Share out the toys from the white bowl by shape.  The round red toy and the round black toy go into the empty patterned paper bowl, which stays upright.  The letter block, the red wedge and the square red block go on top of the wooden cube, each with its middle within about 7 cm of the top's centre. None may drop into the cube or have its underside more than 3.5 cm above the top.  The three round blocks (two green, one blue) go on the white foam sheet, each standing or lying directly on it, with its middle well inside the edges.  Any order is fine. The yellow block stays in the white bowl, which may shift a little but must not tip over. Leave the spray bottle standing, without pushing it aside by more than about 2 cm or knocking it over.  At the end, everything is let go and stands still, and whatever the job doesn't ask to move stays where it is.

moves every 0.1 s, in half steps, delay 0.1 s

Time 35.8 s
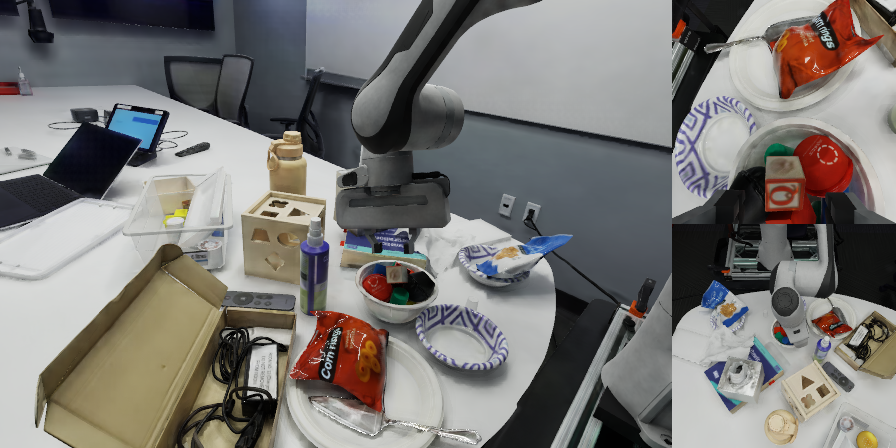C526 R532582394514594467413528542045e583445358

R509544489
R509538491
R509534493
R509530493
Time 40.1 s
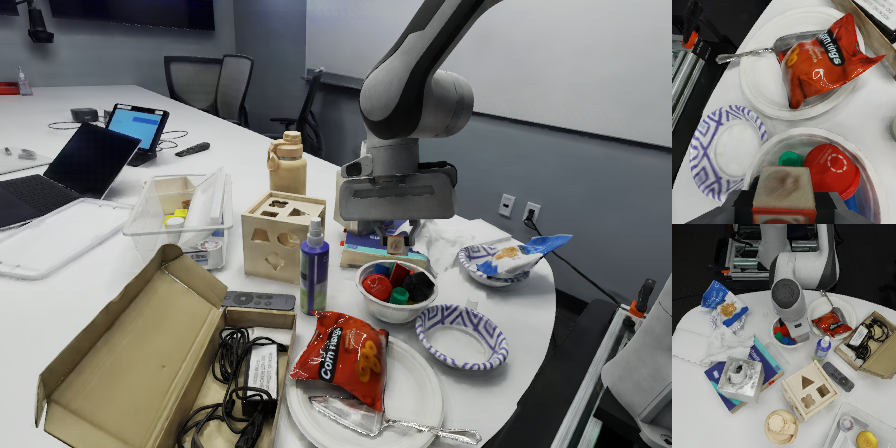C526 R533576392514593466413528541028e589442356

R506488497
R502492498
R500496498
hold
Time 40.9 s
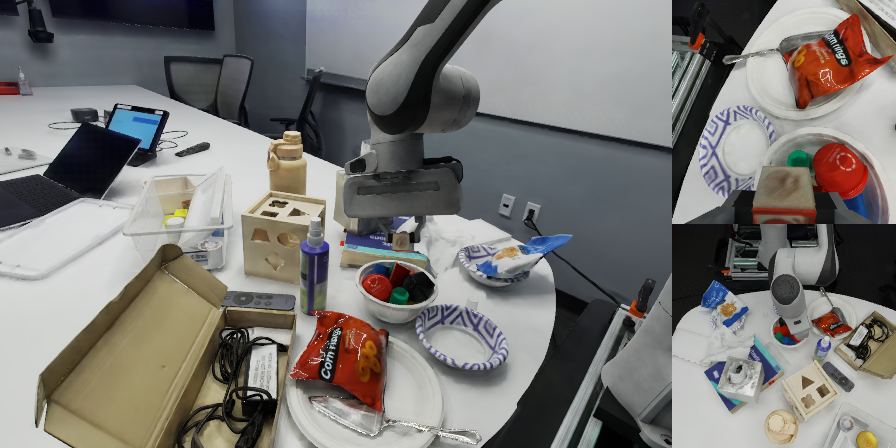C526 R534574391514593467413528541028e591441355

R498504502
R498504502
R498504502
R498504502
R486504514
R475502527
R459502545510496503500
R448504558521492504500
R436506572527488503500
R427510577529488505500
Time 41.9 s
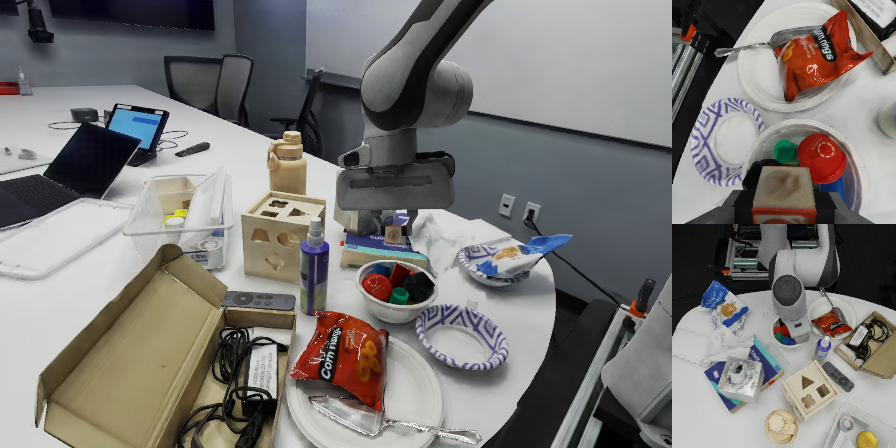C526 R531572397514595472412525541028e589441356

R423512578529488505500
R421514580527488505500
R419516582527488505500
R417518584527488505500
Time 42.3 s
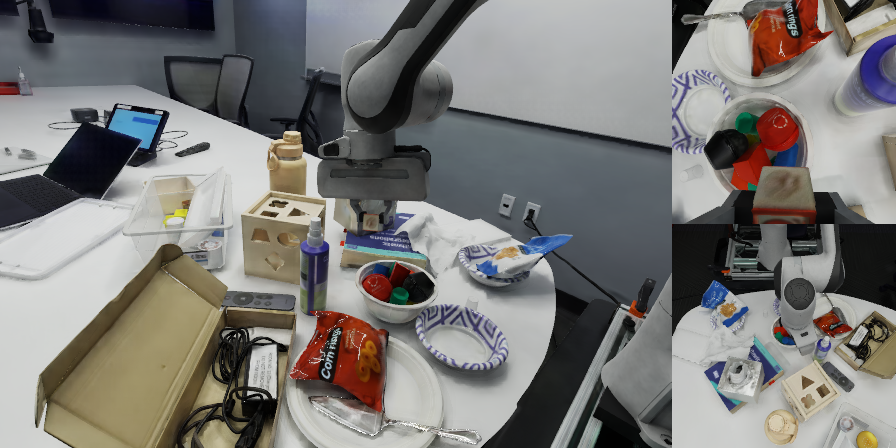C526 R521572407512598487409516538028e585444357

R437518564521492504500
R437518564520490502500
R433518566522490501500
R424516575527488503500
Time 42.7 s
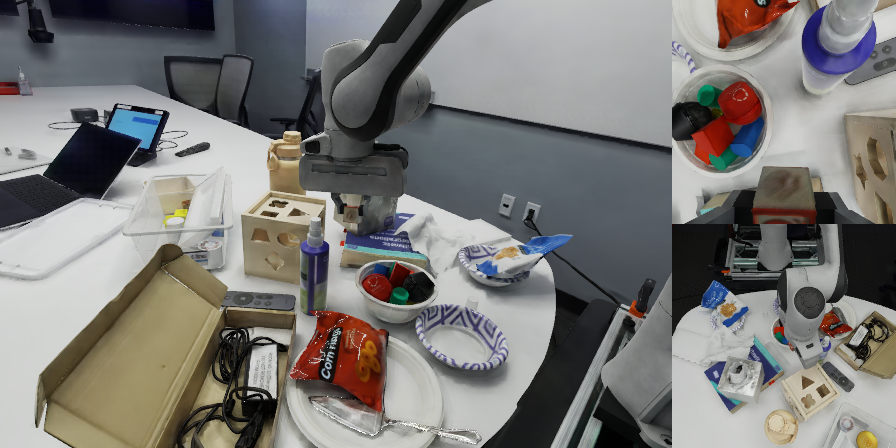C526 R513572416511599499407511534028e579447359

R439516560520492502500
R435518562523490503500
R437518562525490503500
R435518564527490503500
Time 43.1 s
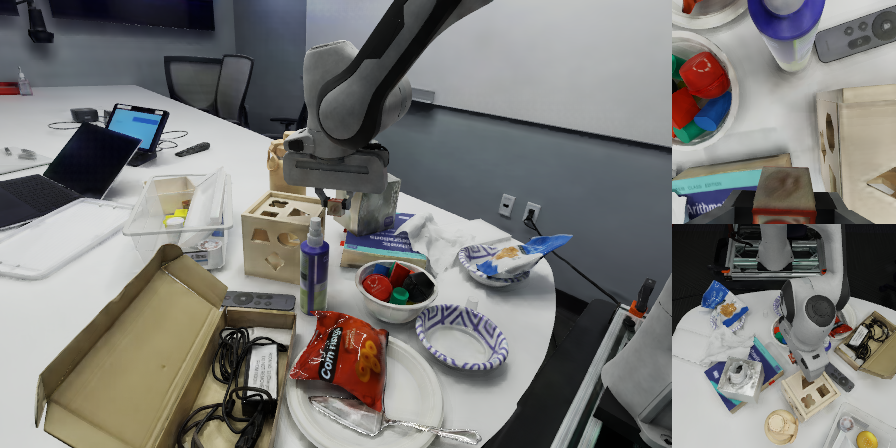C526 R504573424510599511405507530028e574451361

R448516550520492502500
R453518546516494502500
R459520541512494503500
R462518539510496503500
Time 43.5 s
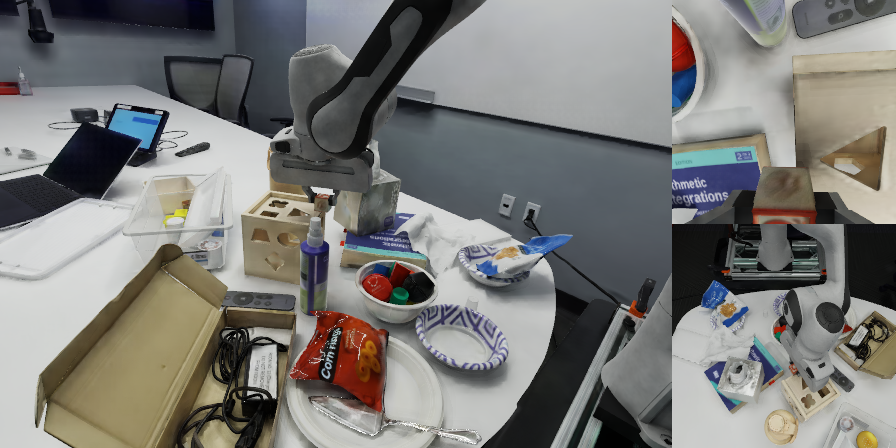C526 R498574430509597521404503526028e569454361

R466518536508498503500
R470518534508498501500
R471516530508498501500
R473516527506498501500
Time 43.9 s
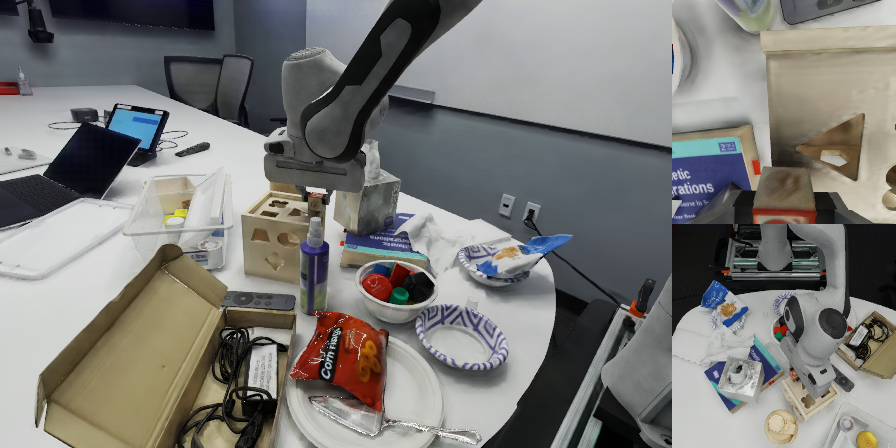C526 R495575433508597524403502525028e566457362

R473516527506498503500
R475516527506498503500
R480514522506498501500
R484512520
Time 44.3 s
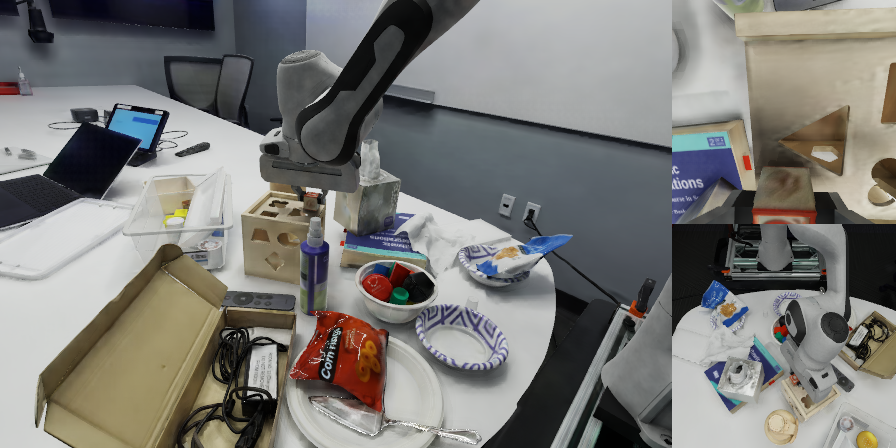C526 R492575435508596526403501524028e564459363

R488512516
R489510513
R489510513
R491510513
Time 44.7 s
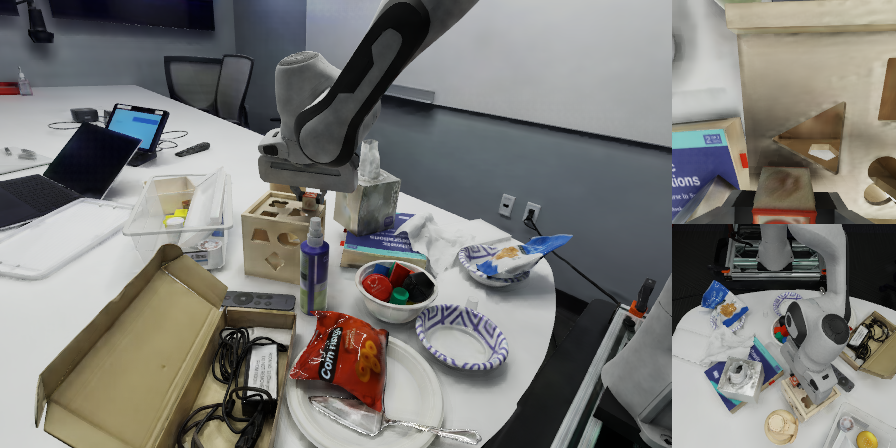C526 R492576436508596527403501523028e564460363

R491510511
R493508509
R496506504
R500506500
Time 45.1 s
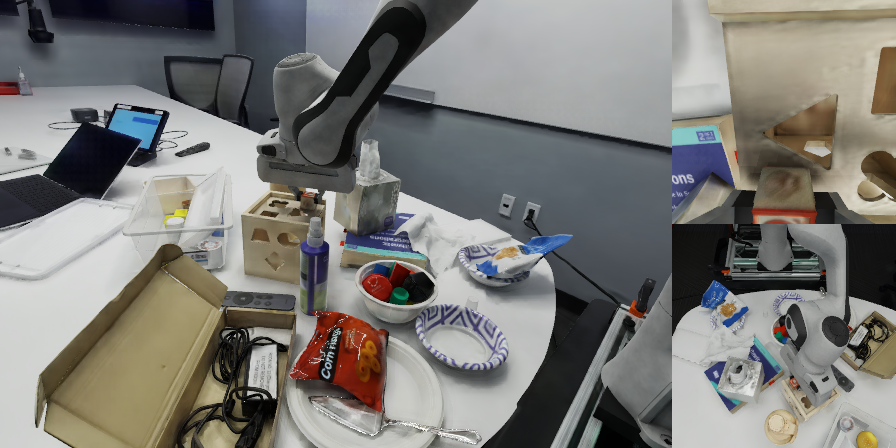C526 R491576437507596528403501523028e563461364

R502506498
R502506498
R502506498
R502506498
R502506498
R502506498
R502506498
R502506498
R502506498
R502506498498500500514
R502506498498500500512
R502504498498500500509
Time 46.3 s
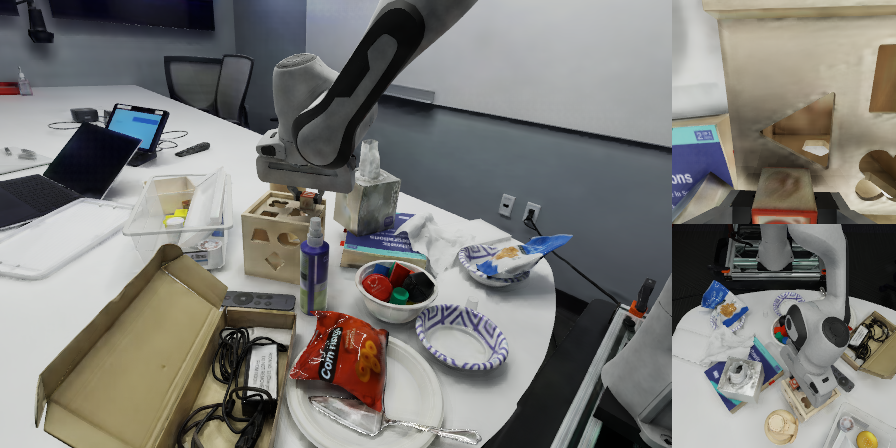C526 R491578437508596529403501523041e562461364

R500494500
R498484500
R498480500
R498480500
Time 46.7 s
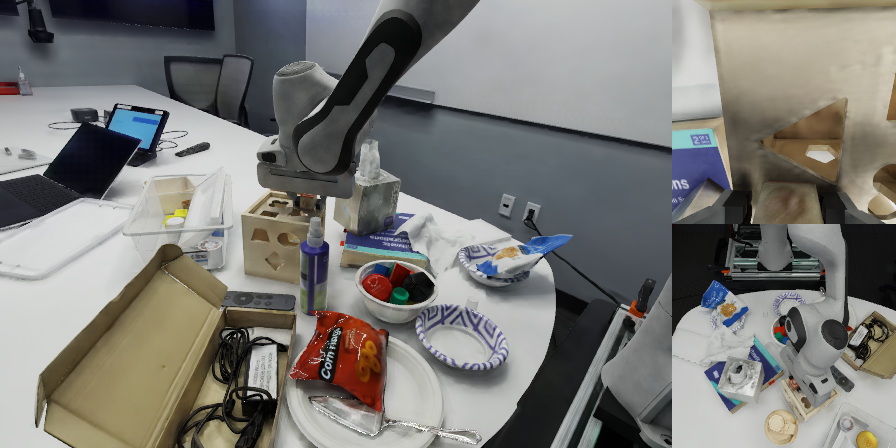C526 R490579437508595529403501523037e562462364

R502484498
R504488496
R505492495
R507496493
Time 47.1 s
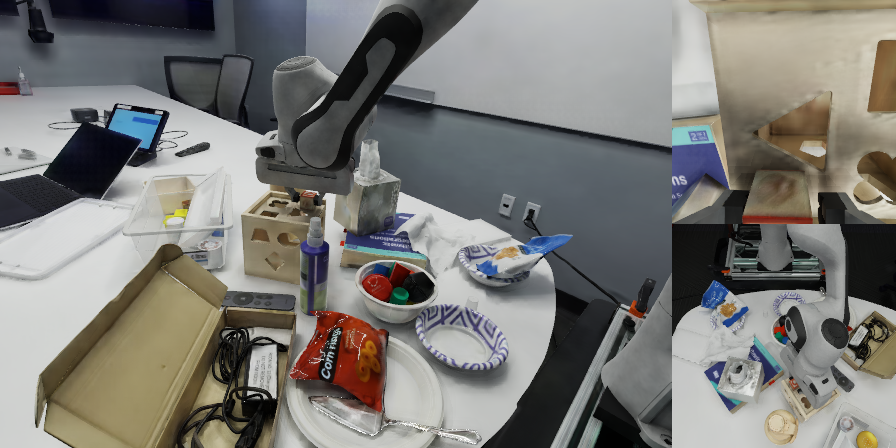C526 R490577438506596529403500523037e562462364

R507500493
R507502493
R505502495
R506500497
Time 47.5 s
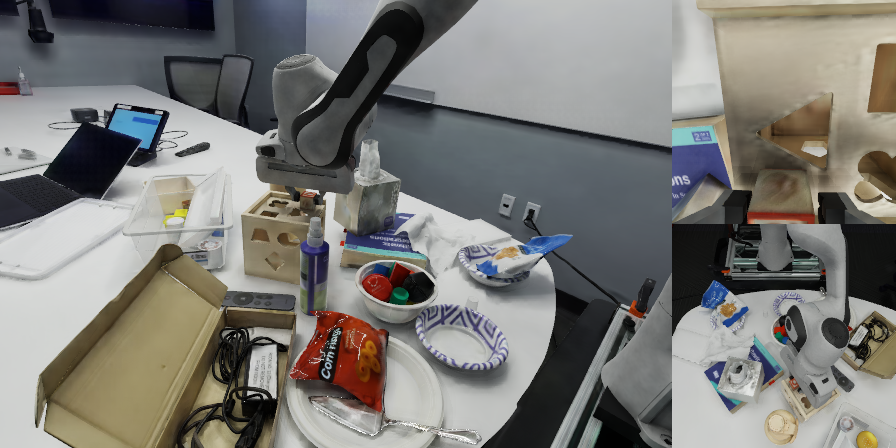C526 R490577437507596528403500524037e563461364

hold
hold
hold
hold
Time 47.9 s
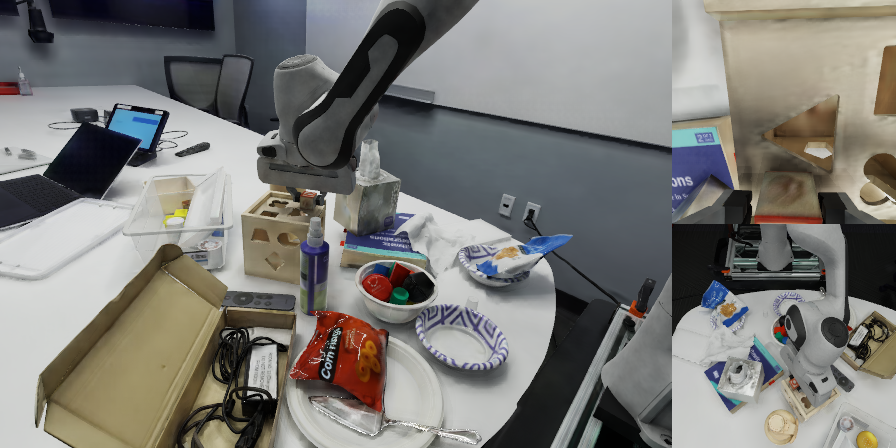C526 R491577437507596528403501524037e563461364

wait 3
R499484494
R501466488
R512446466500502500500
R524430447500504502500
R527440442500520504500
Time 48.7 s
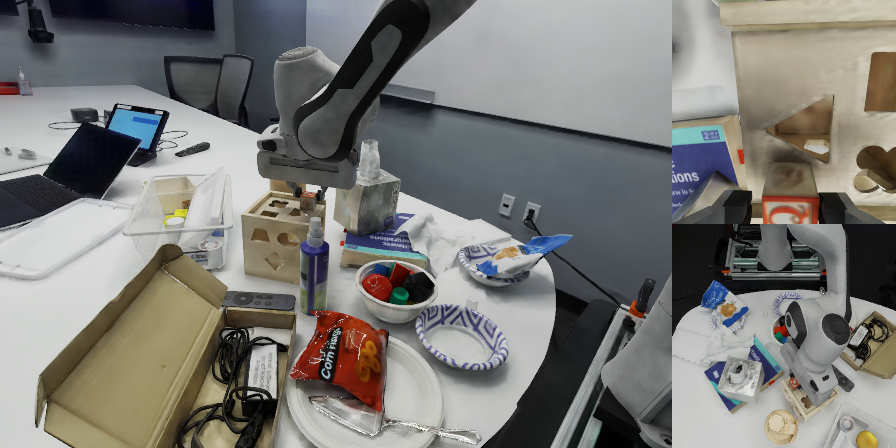C526 R491573436507596527403501524037e565458363

R530456448503536506500
R530474460503548506500
R527488469503554508500
R527496473503556508500
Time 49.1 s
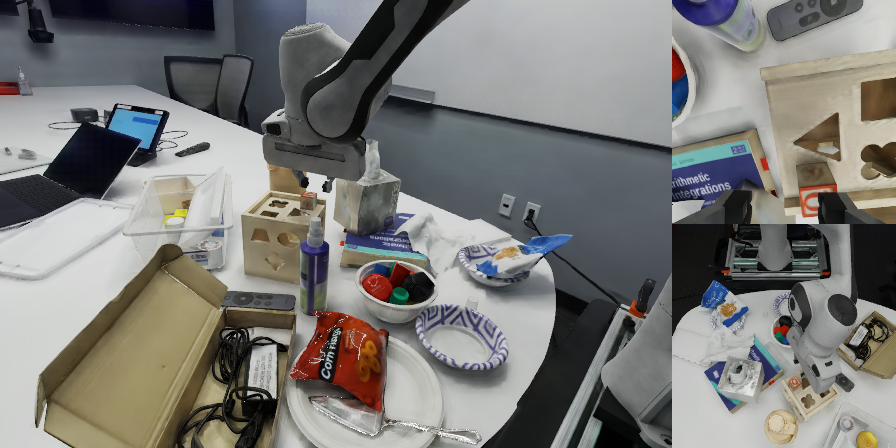C526 R496565428509596525409498542037e571452358

R525498473503558508500
R529496468503558508532
R530496464503558510532
R534496462503558510518
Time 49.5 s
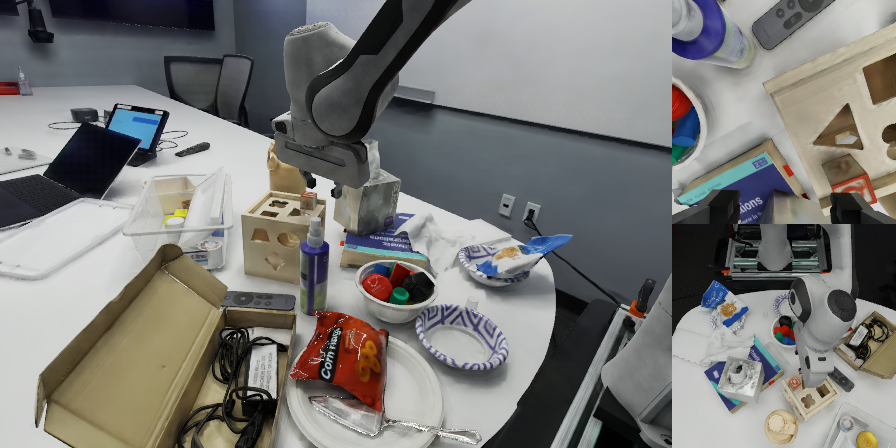C526 R499566425512597522422495562060e573450356

R538496459501558510500
R539498459501558510500
R539500459501558510500
R542502461503558510500
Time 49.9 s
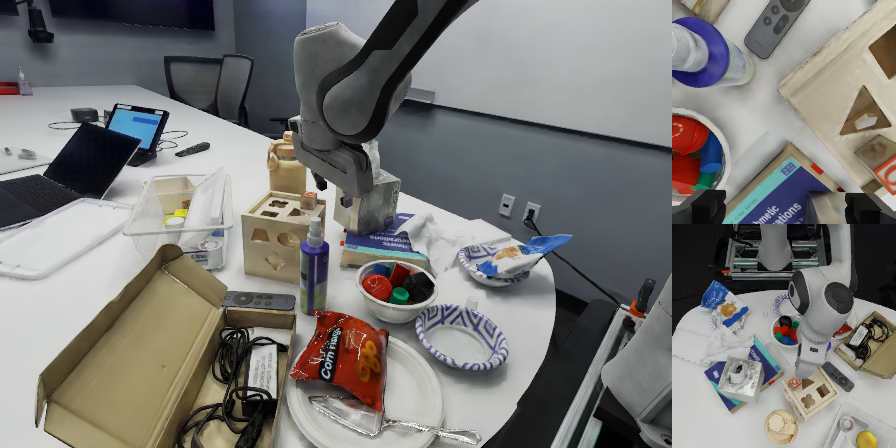C526 R505566419513597518442493581067e576447354

R542504461503558510500
R541508459503558510500
R543510459503558512500
R547514458505558509500
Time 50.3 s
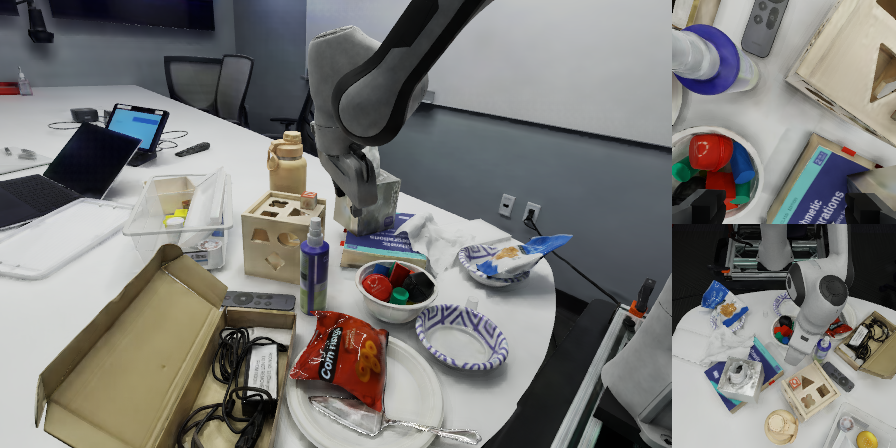C526 R512568413515598514468492594067e580445352

R553518455505558509500
R559522453507558507500
R561526453507558507500
R563530452507558507500
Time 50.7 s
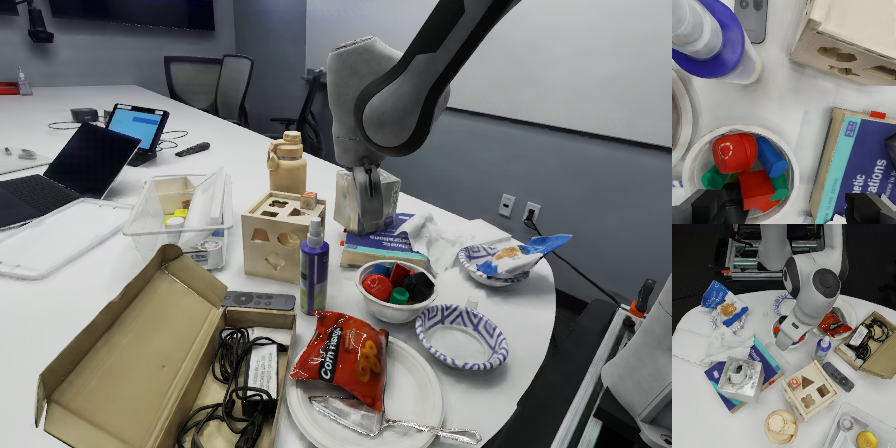C526 R521571407518598510496491599067e584443351

R563532454507558507500
R560530459507558507500
R554528463507558507500
R543522469507558507500
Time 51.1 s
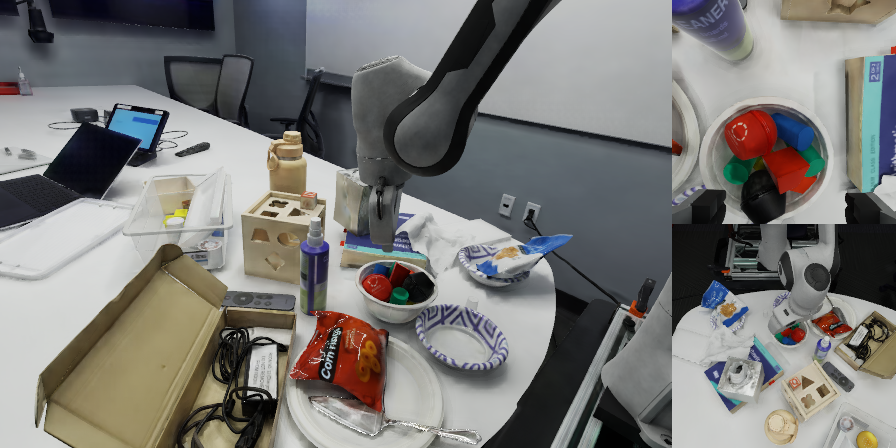C526 R532577400520598506524489596067e587441350

R535518474507558507500
R527516477507544507500
R522512481507530507500
R516510484507520507500
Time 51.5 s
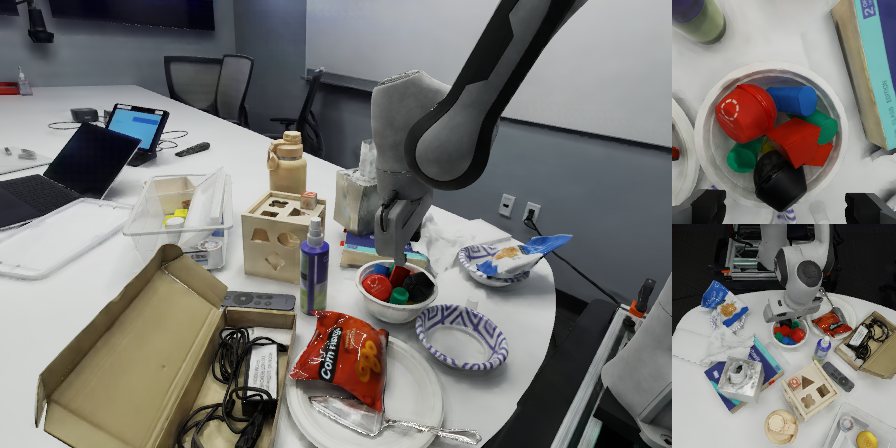C526 R539581395520598503547488588067e588441350

R513508486505514505500
R507506489505512505500
R505504491505510505500
R503502492507510505500
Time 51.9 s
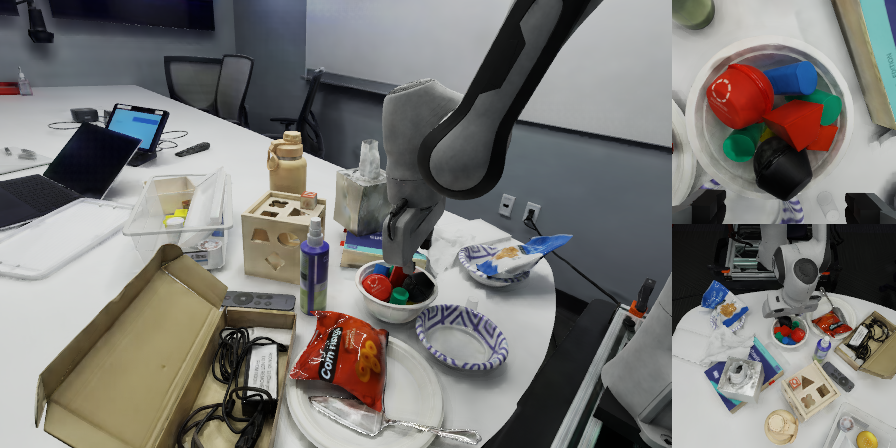C526 R543583393520598502551488585067e589440350

R503502492507510505500
R501502492507510505500
R496500496505506505500
R492496499505506505500
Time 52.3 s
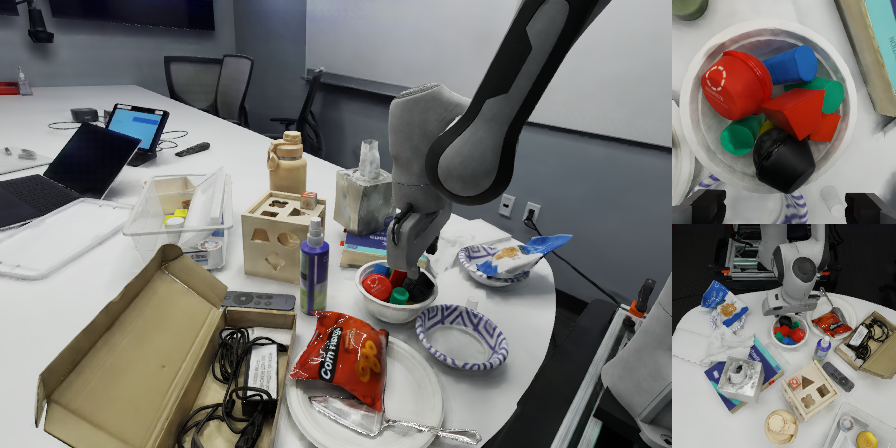C526 R545584391520598501554488583067e589440350

R488494501505504505500
R488494503507504505500
R488494503507504505500
R488494503507504505500
R490496501504504504500
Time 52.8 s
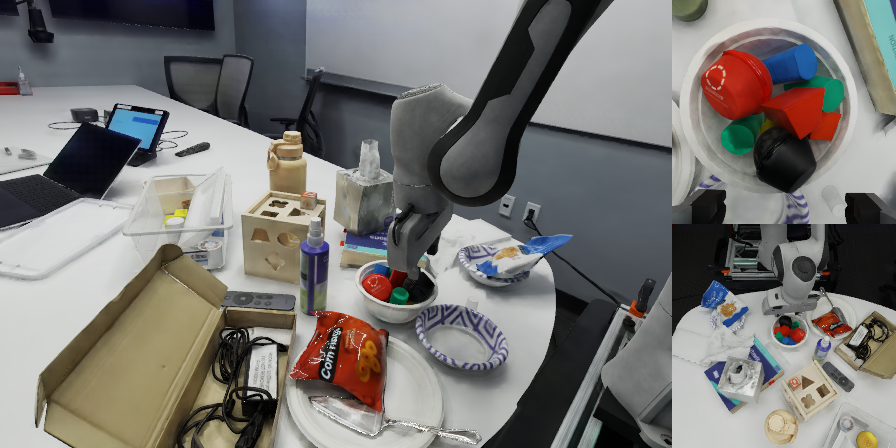C526 R545584391518598502555488582067e589440350

R494496501
hold
hold
hold
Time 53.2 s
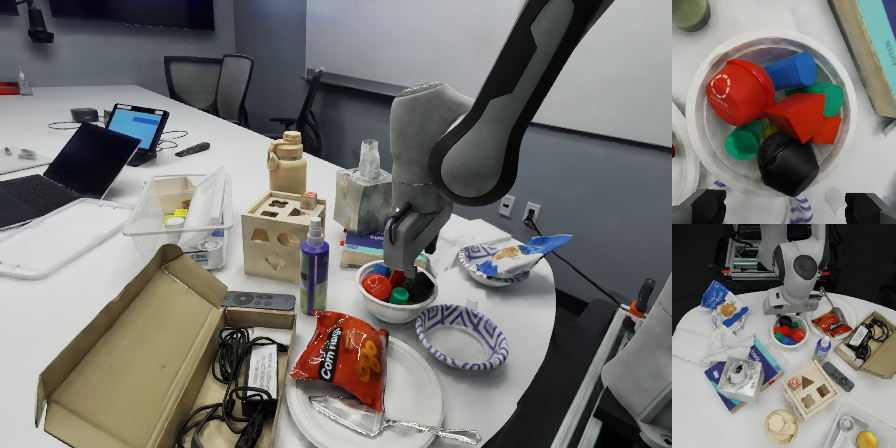C526 R544584391518598503557488582067e589440350

hold
hold
hold
R500510504497486506500
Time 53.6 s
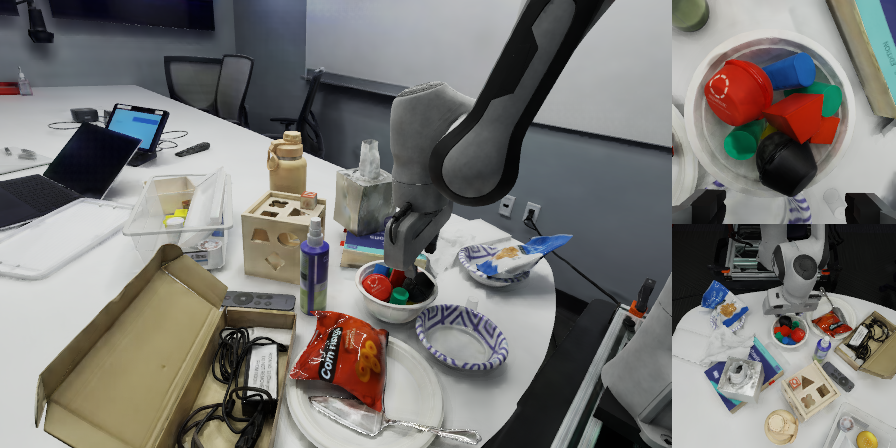C526 R544584392518598503556487582067e590440350

R499520508495474513500
R501526510494468517500
R506530513492470517500
R506532515493474513500
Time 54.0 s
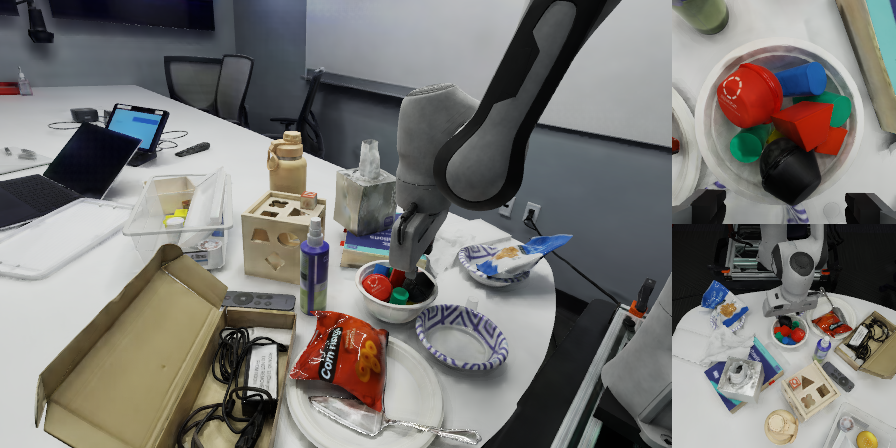C526 R543585392509600503546493588067e590440351

R504532516493476509500
R504548514496482504500
R501558512498488500500
R503566510498494498500
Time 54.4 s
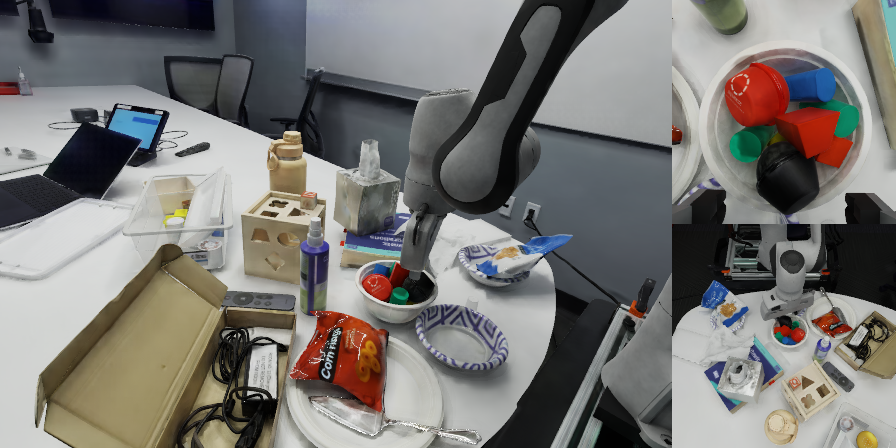C526 R544587393503600502538497592067e588441353

R503568508
R501562508
R497554512
R493550513
